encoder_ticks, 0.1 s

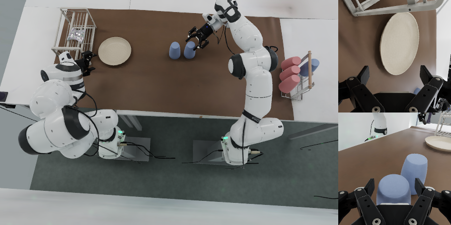R joints 11 49 -5 -69 58 76 -131, 572 -83 100, -58 72 -38, 77 63 2, 78. L joints 9 -35 11 -167 -71 147 19, 408 500 125, 67 -35 -65, 58 -29 76, 87. Camera -222 12 1168, 30 1 -95, 5 -100 0
2177,2608,1996,1259,2711,2914,558,78,2153,1646,2167,145,1238,3726,2265,87

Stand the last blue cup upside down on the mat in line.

2158,2610,1994,1299,2711,2881,580,78,2153,1646,2167,145,1238,3726,2265,88
